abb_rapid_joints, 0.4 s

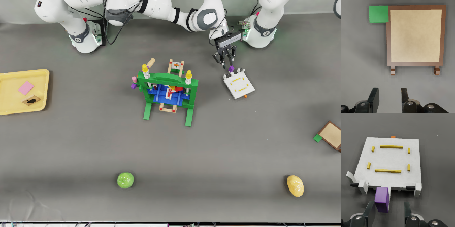R joints 71 71 24 -55 -82 125 100, 208 319 54, 64 31 -70, 45 -89 1, 37. L joints 37 48 -16 -76 17 124 153, 684 844 102, 3 3 -100, -69 72 1, 29. Camera 827 39 1061, -32 -4 -95, 0 100 -4
T_ROB_R: MoveAbsJ [70.5,70.5,24.3,-55.3,-81.5,125.3,99.6], vmax, fine, tool0;
T_ROB_R: g_MoveTo 37.1;
T_ROB_L: MoveAbsJ [36.7,47.7,-16.4,-76.2,16.8,123.9,152.7], vmax, fine, tool0;
T_ROB_L: g_MoveTo 29.5;

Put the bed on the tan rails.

T_ROB_R: MoveAbsJ [71.6,75.5,24.8,-47.9,-80.8,125.9,96.2], vmax, fine, tool0;
T_ROB_R: g_MoveTo 37.4;
T_ROB_L: MoveAbsJ [36.6,47.6,-16.3,-76.2,16.8,123.8,152.7], vmax, fine, tool0;
T_ROB_L: g_MoveTo 29.8;
